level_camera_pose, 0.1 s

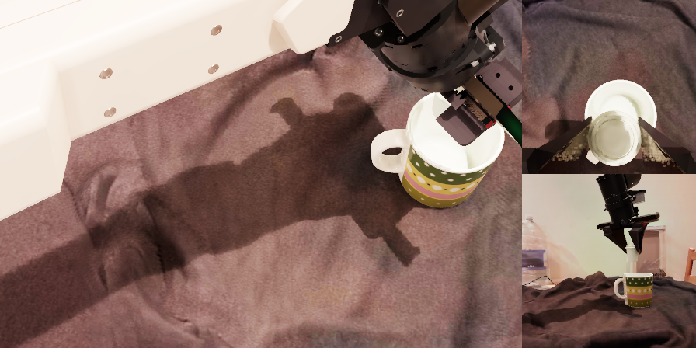R 150 486 329, 39 88 28, 57 0 -82, 34. Camera 630, 0 88 47, 100 0 0
R537621332539588528557500418034

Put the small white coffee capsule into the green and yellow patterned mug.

R539623332539589525555500416000
